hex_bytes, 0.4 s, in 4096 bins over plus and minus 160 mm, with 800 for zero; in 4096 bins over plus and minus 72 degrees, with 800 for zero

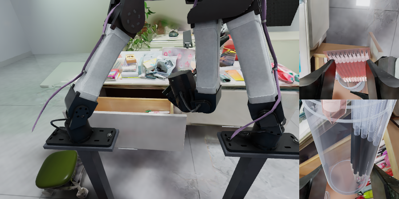R 84 345 579, 1 23 97, 71 68 -17, 51. L 216 206 589, 46 89 0, -2 1 -100, 38. Camera 819, -2 54 84, 100 4 0

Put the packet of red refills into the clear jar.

7F880E8047FF7FA80294D7A382E8097FE80780EBD2
